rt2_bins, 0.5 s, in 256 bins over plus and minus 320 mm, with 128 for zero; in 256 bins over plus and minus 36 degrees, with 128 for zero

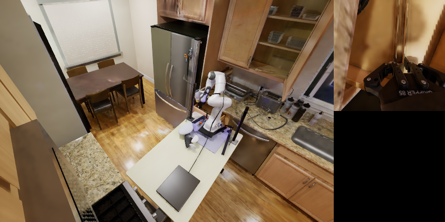R 315 344 -134, 21 -23 -95, -97 -13 -19, 25. Camera -1413 -451 1382, 58 49 -65, 65 -76 0

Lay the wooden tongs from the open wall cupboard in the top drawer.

0 129 128 129 129 128 127 147
